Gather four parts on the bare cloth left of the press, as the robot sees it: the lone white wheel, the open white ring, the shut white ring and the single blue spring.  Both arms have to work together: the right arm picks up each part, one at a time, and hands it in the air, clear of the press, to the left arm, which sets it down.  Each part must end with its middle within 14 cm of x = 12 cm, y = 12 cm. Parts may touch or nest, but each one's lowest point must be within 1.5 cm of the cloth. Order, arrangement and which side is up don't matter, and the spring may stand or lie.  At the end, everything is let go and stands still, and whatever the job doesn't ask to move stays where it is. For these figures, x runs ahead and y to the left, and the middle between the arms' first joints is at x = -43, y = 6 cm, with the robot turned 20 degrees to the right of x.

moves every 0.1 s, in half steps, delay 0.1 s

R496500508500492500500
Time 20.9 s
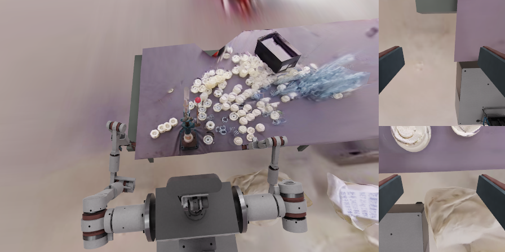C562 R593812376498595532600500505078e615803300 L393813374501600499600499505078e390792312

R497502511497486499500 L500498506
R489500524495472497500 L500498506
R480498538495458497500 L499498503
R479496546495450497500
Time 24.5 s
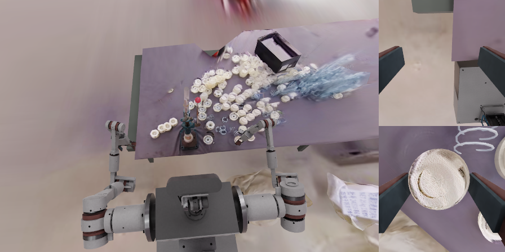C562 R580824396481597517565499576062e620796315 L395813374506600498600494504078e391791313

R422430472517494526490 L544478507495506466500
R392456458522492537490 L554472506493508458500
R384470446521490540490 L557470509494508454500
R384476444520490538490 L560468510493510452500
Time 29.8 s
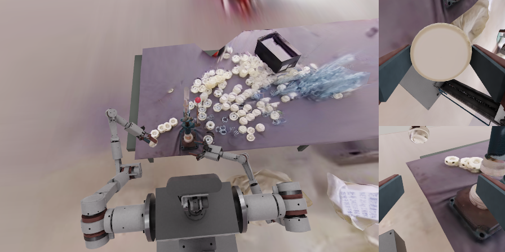C562 R498797372414536536541505591077e605808277 L437798379564573476569432474062e400783325

R575520564478506444500e487472670 L447542506522502558490
R569518573478506444500 L447544506521502559490
R563518574478504444500 L451544505519502555490
R561522575476504443500 L457544503517500547490
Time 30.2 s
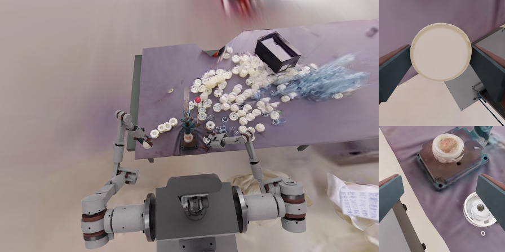C562 R516805386441576529547503588077e604801310 L425808381525596490590474466062e393785322

R553530567478504450500 L467556502513500536490
R546538561482504457500 L477568501508502525490
R525536532491502478500 L489560497504502511490
R505534509 L497550497
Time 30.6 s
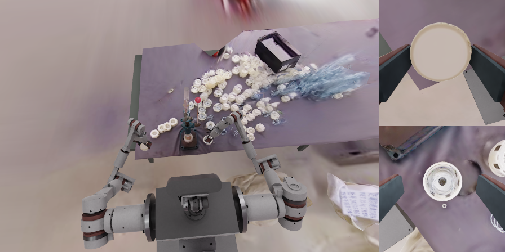C562 R526813398471594517551500586077e598789334 L419820382501600500594499465062e389788317

R502520499 L501534496
R501504497 L501520496
L499510498
hold
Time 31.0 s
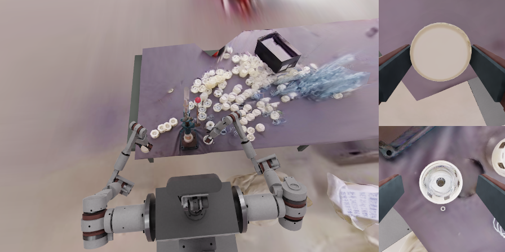C562 R526816398472595516550500587077e598789334 L419826382501600500594499465062e387790314

hold
hold
R500516500 L500500500500500500517
R500530500 L500500500498500501517
R501542497 L502488499498500501514
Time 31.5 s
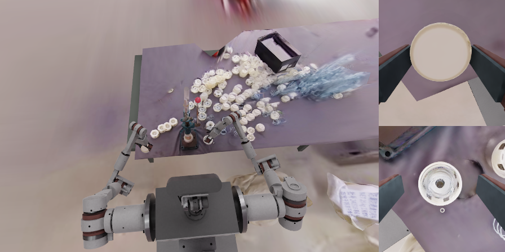C562 R526818399472595516550500587077e598790333 L418827382501600500594500465068e387790314

R502552499 L502474499500500500505
R501542497 L501456502
R501530497 L501440502
R500516500499500498460 L501448504
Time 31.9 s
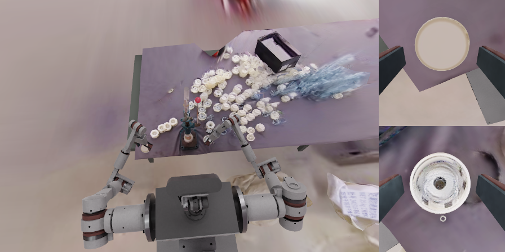C562 R526827399472595516550500587077e600792329 L418821381499600499594500465076e388789316

R500506500499500498460 L501462504
R499502498500500500460 L501480502
R500500500500500500460 L501494502
R500500500500500500460
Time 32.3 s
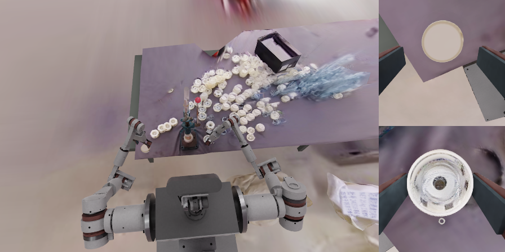C562 R526829399473595516550500586065e600793329 L418814382500600499594500465076e389786320

R500500500500500500460
R500482500 L504496499498500494500
R500466500 L508494499496500489500
R488432489506500511490 L516484499490500476500
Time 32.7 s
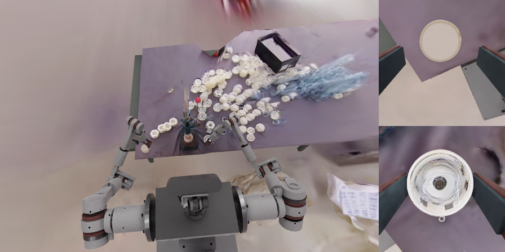C562 R527827399474595516550500587065e600793329 L419813381503600498594497465076e389786320

R479404479510500520490 L525476498487500464500
R462424460517496534490 L530468501483498453500
R446446442524494549490 L535462499481498445500
R447464433523496553490 L538460501481498445500
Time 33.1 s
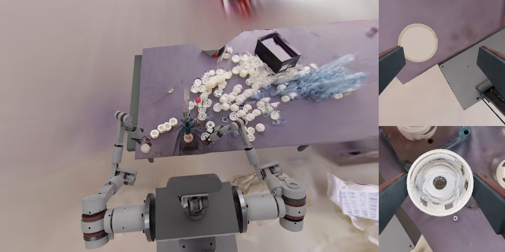C562 R519809392453585525548501588065e602796322 L425808381532594487588465467076e392784322

R446472429523496553490 L535460499481498445500
R443472432523496552490 L535460499480500443500
R436474436521496552490 L536460501480500443500
R426474446523496552490 L534460500479500446500
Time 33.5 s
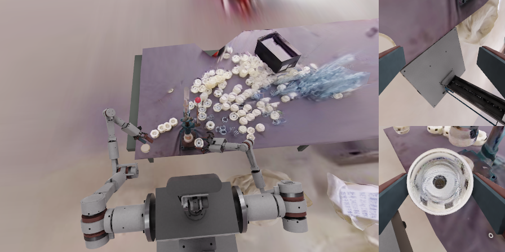C562 R506801379423553536544502590065e607807290 L433799380568569474564427476076e396782326

R418476453521494552490 L535458499478500444500
R402472468521494552490 L539460498478498444500
R390472476521494552490e419502437 L544466494479500446500
R382472493518496551490e387500467 L551474488482500451500
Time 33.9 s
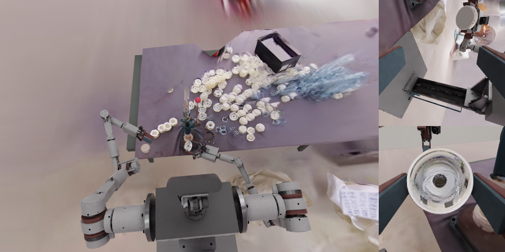C562 R487792372408510539539500592065e600809267 L441790380589530466528405490076e400780327

R378470507515496548490 L554482485485500459500
R389476514513496536490 L544490486489500472500
R405478519510498531490 L532498488493500485500
R437480514509498520490 L517498495498500492500
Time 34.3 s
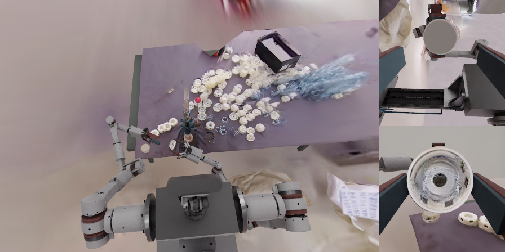C562 R464787373409477535536500593065e576808266 L451786377594502465502400499076e407782326

R462490512502498512490 L504500499
R483496507
R496498501e506502506
Re511504503
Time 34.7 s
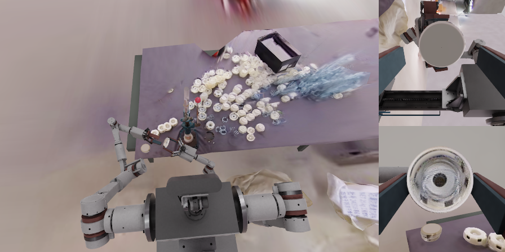C562 R457785375411468534535501594065e567806270 L452786377594500465500400500076e409783325

hold
hold
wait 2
L511498496
L520496491
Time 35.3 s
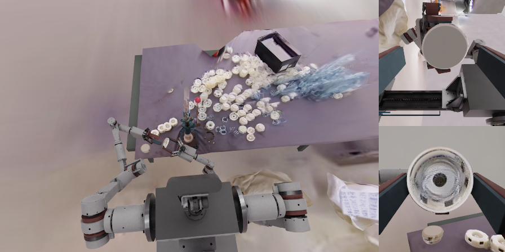C562 R456785375411468533535501594065e567806270 L452786377594500465500400500076e409783325

L527496487
L534498487
L528498489
L520500491e497514484
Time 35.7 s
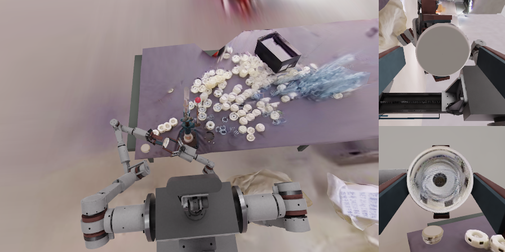C562 R456785375411468533535501594065e567806270 L458785374594499465499400500076e413785323

L511500496500500500460e485514486
L503502497499502503460
L501502497500500500460
L502502499500500500460
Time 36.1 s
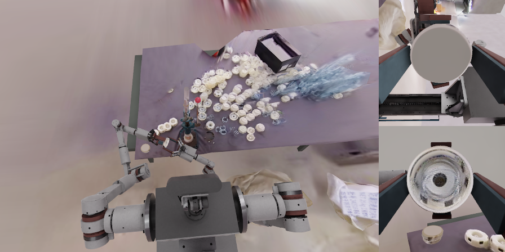C562 R456785375411468533535501594065e567806270 L461785374594499465499400500065e413787321

L500500500500500500460
L498500501500500500460
hold
hold
R500500500500500500514
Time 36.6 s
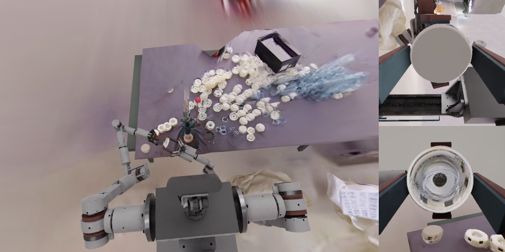C562 R456785375411468533535501594065e568806270 L461785374594499465499400500065e413787320

R500500500500500500514
R519500494499500498512 L485502505503500510490
R536500487499500498505e542510487 L468502512506500519490
R574508476497502490500e585516469 L457514518513500536490e447490512
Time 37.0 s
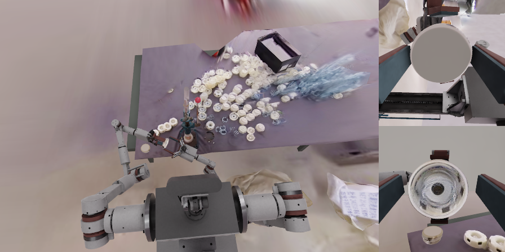C562 R459784374411468533535500594077e572806269 L459786374594504465504400499065e411787321

R607520468491502480500 L454524519520500550490e443488514
R626524479484504469500 L462538512522500558490
R630536493479506459500 L478544511522500558490
R620540515477510453500e650490524 L484546509522500558490
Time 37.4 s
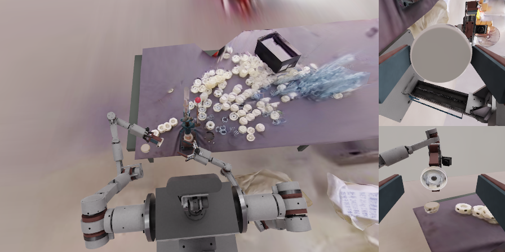C562 R482788370408488538538505593077e595809264 L450793377584544468541410485065e402785323

R573524519487508471500e576490520 L490524503513500534490
R575520531485510467500 L490524503513502534490
R591530557469516455500 L484542509519500553490
R601526588469520449500 L483544507523500560490
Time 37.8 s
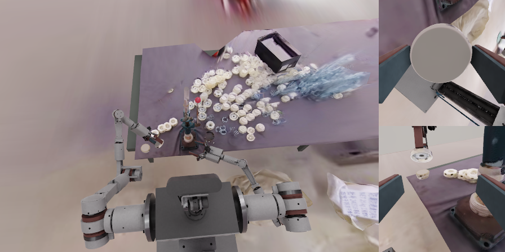C562 R500796374412522543545509589077e615807272 L447800379564573476569432475065e401784324

R584524601468522451500 L483544505523502560490
R571518612470524453500 L483544507521502559490
R558512618471522455500 L485544507519502553490
R552512624467524456500 L489544504517502547490
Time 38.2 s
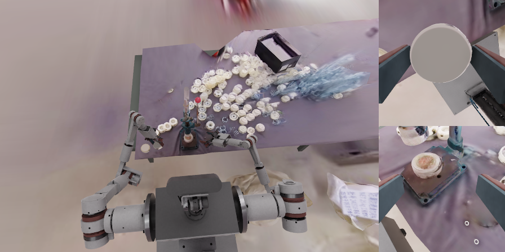C562 R518803395437563544564510577077e613802303 L444810381525596490591473467065e400785324

R547514623467524456500 L490556503513502536490
R547516623467524454500 L494568502510502524490
R540526607473520460500 L497562497504502511490
R534534588478516469500 L499550496
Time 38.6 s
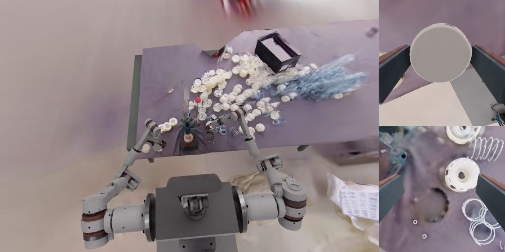C562 R530809421470590533579504561077e600786337 L442822382502600500594498465065e399787322

R516536545486510483500 L497532499
R502532512496502495500e479502498 L499520498
R500518500e486510490 L499510498
R499506496
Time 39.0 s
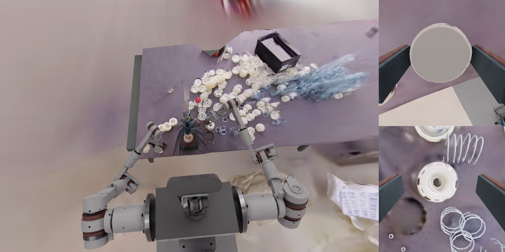C562 R533816429483595526582499557077e593779346 L442828382501600500594499465065e398789319

hold
hold
hold
R496516499 L500498500500500500514
R494530500 L500498500500500500514
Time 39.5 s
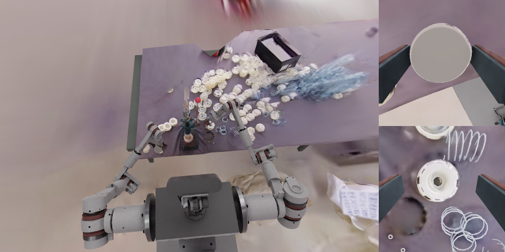C562 R533817429483595526582499557077e593780345 L442828382501600500594499465065e397789319

R497542499 L501486502500500500512
R499550496 L501474502500500500505
R499542496 L501454502
R499530498 L500440500
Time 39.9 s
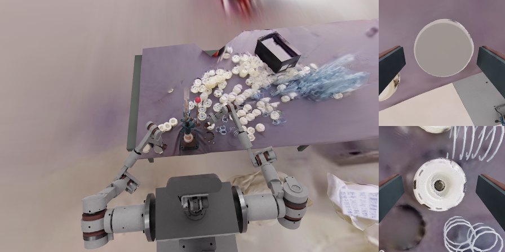C562 R532825429482595526582500557077e593782342 L441826381500600499594500465077e398788320

R502516499500500500460 L503450501
R502506499500500500460 L503462503
R500502500500500500460 L501480502
R500500500500500500460 L501494502
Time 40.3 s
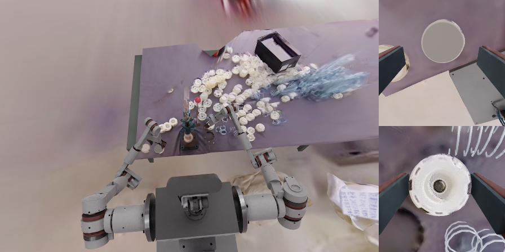C562 R532828429482595526582500557065e593783341 L441816382500600499594500465077e399785324

R500500500500500500460
R500500500500500500460
R500482500 L502496499499500496500
R500466500 L502494499495500491500
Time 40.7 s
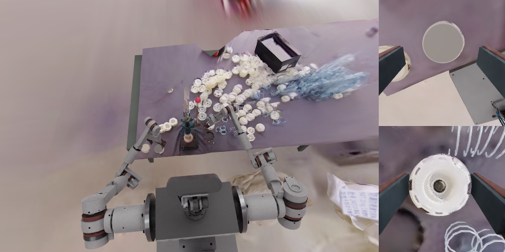C562 R532828429482595526582500557065e593783341 L441815382501600499594499465077e399785324

R493434483504496507490 L500486500492498482500
R483408466511494513490 L501478497489498472500
R468426432522486529490 L499472498485500461500
R461452403529480539490 L500466500483498453500
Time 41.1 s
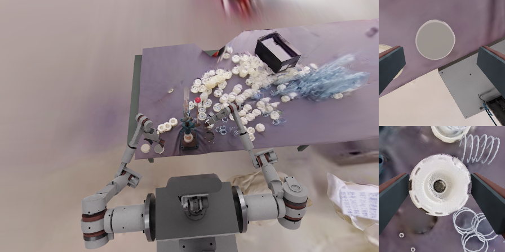C562 R528813423473591531579503561065e596785338 L442812381519598492592480466077e399785324

R459466385532480540490 L502464499482498451500
R461472382532478540490 L500462500482498451500
R458476381532478540490 L500462500482498451500
R454476382530480543490e542548315 L500462500482498449500
